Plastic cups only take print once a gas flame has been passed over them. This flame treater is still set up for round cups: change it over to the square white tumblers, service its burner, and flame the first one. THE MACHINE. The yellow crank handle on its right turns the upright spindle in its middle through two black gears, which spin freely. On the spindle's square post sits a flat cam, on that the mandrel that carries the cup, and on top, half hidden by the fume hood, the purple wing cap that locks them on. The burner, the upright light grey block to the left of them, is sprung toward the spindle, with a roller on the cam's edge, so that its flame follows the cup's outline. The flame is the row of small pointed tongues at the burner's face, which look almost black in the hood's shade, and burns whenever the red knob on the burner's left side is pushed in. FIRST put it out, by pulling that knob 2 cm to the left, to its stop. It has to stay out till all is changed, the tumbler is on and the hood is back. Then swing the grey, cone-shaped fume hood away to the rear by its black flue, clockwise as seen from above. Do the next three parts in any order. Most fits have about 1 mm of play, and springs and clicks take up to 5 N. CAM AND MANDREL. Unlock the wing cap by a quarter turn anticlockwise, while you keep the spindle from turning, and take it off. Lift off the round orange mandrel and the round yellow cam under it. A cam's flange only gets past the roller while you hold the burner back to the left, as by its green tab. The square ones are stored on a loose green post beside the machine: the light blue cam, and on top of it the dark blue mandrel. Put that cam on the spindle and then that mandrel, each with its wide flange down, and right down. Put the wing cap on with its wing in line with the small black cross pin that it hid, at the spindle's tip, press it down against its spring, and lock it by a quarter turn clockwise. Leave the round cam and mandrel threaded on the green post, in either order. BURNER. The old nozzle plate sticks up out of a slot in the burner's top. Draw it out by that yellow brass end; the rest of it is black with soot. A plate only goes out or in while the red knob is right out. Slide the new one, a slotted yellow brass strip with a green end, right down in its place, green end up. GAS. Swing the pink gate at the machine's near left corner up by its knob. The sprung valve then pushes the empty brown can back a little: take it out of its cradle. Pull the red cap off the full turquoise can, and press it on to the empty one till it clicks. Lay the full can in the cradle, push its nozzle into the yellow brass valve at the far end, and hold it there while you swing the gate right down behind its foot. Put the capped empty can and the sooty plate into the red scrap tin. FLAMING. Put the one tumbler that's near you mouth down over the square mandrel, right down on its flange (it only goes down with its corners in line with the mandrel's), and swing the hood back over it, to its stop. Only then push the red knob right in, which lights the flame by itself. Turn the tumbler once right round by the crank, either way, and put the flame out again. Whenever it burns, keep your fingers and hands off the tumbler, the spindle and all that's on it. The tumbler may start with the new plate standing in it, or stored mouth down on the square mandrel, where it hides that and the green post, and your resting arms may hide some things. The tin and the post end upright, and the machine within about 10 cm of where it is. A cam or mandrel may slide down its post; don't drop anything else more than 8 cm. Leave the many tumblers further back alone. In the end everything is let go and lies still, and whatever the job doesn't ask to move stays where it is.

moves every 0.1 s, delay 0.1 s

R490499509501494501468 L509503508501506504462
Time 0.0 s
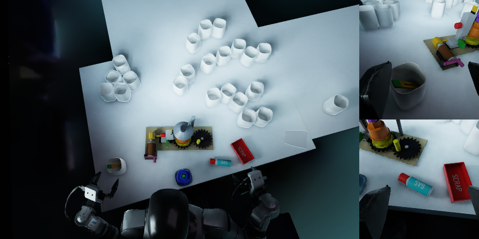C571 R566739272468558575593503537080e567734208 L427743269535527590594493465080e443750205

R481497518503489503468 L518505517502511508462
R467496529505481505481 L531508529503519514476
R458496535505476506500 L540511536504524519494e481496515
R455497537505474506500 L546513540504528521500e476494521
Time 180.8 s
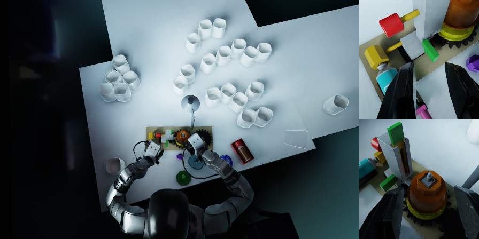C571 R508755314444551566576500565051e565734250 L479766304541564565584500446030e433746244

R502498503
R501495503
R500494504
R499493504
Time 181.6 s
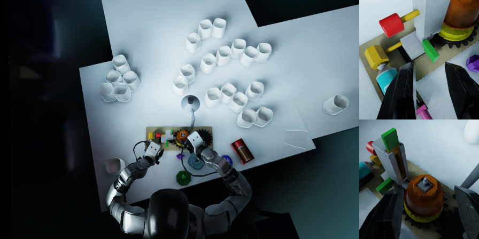C571 R509754315446551566577499564051e563735252 L479766304541564565584500446030e433746244

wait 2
R498505502
R497511505
R496515506
R495516506
R495514505
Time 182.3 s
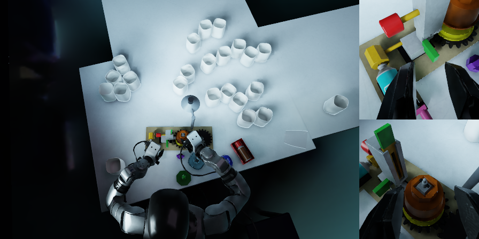C571 R508758317446551567578500563051e562736252 L479766304541564565584500446030e433746244

R495515505
R494515506
R494515506
R494515506
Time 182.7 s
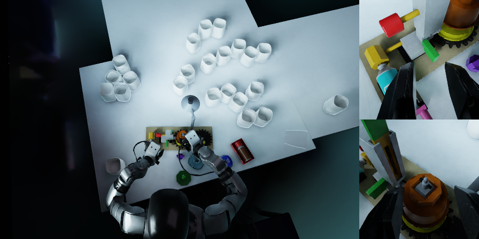C571 R506763319446551567578500563051e560738253 L479766304541564565584500446030e433746244

R496510504501499500460
R498505501501499500460
R499501500501499500463
R500501500501499499467
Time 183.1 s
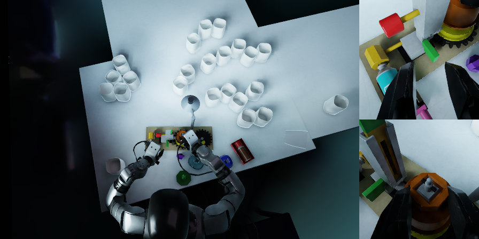C571 R504765320445551566577501564034e558739253 L479766304541564565584500446030e433746244

R500501500501499499467
R500501500500500499467
R500488500
R500475499
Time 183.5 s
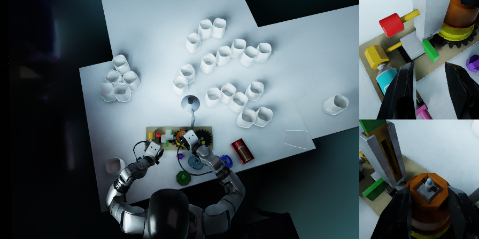C571 R504765320445551566577500564034e558738254 L479766304541564565584500446030e433746244

R500463499
R500458500
R500459499
R500459499
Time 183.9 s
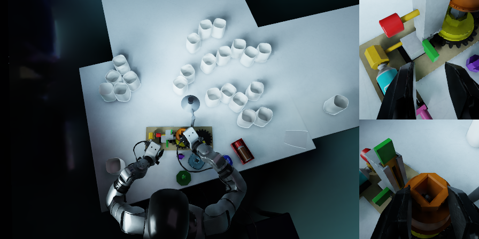C571 R504754320446552566577499564034e559735257 L479766304541564565584500446030e433746244

R500473498e498495507
R500488498e497500502
R500496499
R501498500
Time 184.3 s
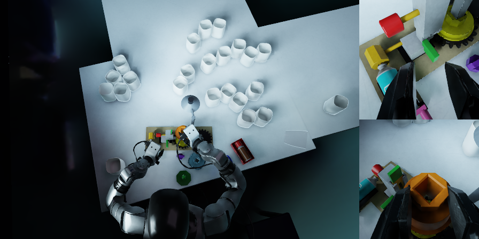C571 R505746320446552566577500564034e558732260 L479766304541564565584500446030e433746244

hold
hold
hold
hold
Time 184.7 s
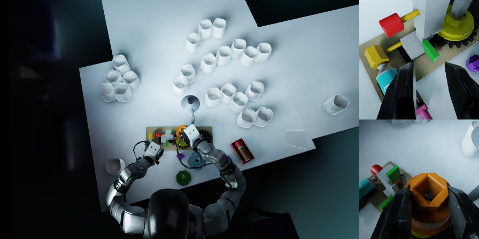C571 R505746320446551566577499564034e559732259 L479766304541564565584500446030e433746244

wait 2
R500499490500495500490
R500498481500490500490
R500497475501486500490
R498495473501484501490
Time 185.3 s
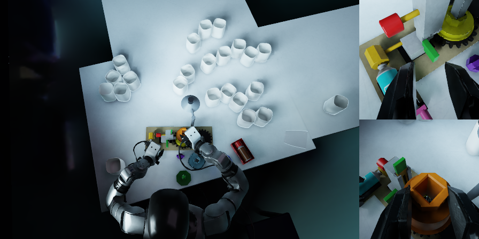C571 R506746316442552562572499569034e561731257 L479766304541564565584500446030e433746244

R498494472501483501490
R499494471501484500490
R498495464501479500490
R498496458501475500490
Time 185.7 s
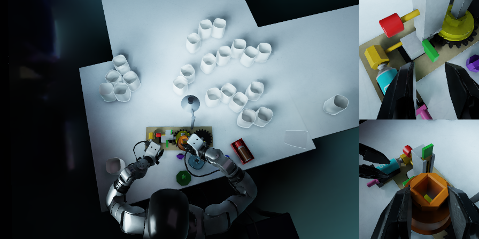C571 R506745305430552549557500582034e568728252 L479766304541564565584500446030e433746244

R497498453501469500490
R496499451501466501490
R495503453501465501490
R495508453500464500490
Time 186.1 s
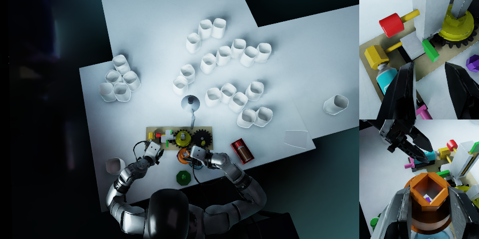C571 R506744287416551516518499598034e573724245 L479766304541564565584500446030e433746244

R496510455500465500490
R499512457499466499490
R499514466499473499490e495510502
R499514474499480499490e494512502
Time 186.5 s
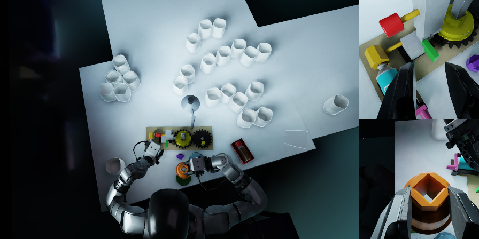C571 R504747272416551481477499597034e573725244 L479766304541564565584500446030e433746244

R500515487499490499490
R502518494498496499490
R502513498
R501508498
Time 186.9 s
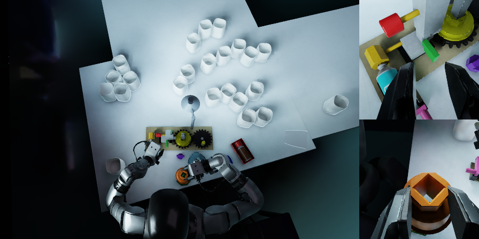C571 R504751269418552474469498595034e572728245 L479766304541564565584500446030e433746244

R501504498
R501503498
R501502498
R500502498
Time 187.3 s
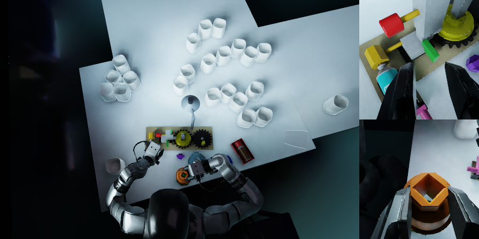C571 R504752269419552474468498595034e572728244 L479766304541564565584500446030e433746244

R500501498
hold
hold
hold
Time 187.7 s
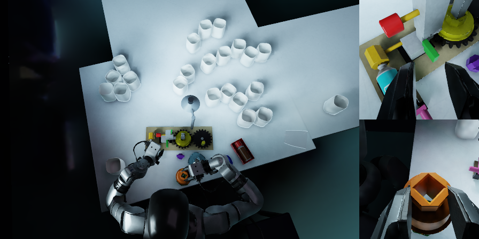C571 R504753268418551473468499595034e572728244 L479766304541564565584500446030e433746244

hold
R501507501
R501512502
R500512502
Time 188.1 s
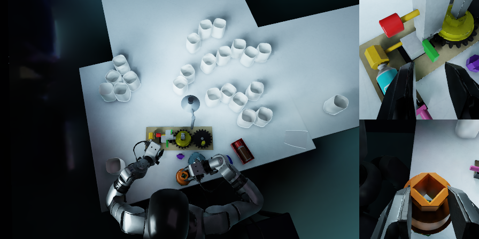C571 R505754268418551473469500595034e572729244 L479766304541564565584500446030e433746244

R500513501
R500515500
R500511500
R500511500
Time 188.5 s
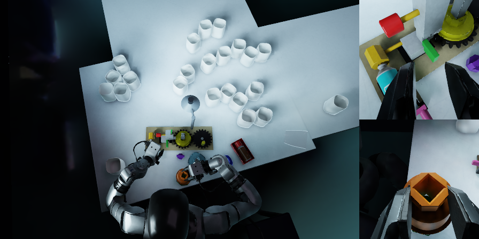C571 R505758269418551473469500595034e570731243 L479766304541564565584500446030e433746244

R500513500
R500516500
R500516500
R500510500
